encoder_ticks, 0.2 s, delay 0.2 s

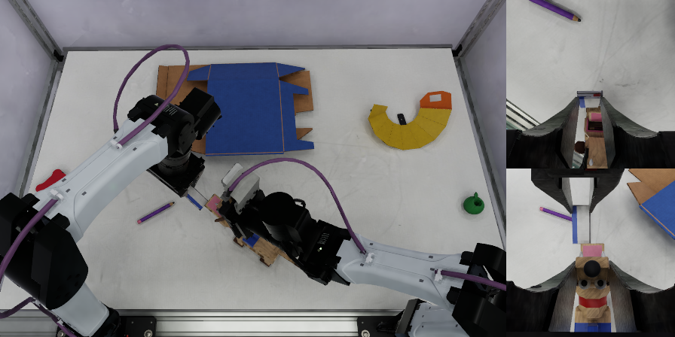R joints 59 86 41 26 6 2, 235 61 144, 56 76 -33, 80 -59 0, 32. L joints -32 102 88 -77 -15 -87, 278 147 132, 11 23 -97, 82 -57 -4, 23. Camera -25 -3 869, 42 1 -91, 0 -100 -1
2720,3028,2515,2345,2112,2070,32,1688,3211,3044,1177,1879,1064,23

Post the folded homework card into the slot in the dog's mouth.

2720,3028,2515,2345,2112,2070,26,1713,3203,3044,1202,1949,1101,12
